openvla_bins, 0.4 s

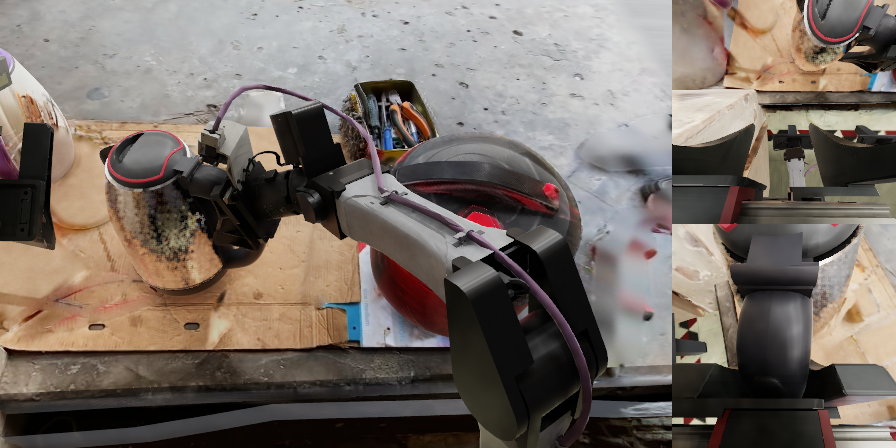R -158 4 689, -89 14 44, 22 -72 66, 36. L -316 9 458, -10 14 98, 99 1 10, 87. Camera 710, 7 -58 -81

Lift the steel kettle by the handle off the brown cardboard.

129 132 135 124 131 128 0 128 128 128 128 128 128 255
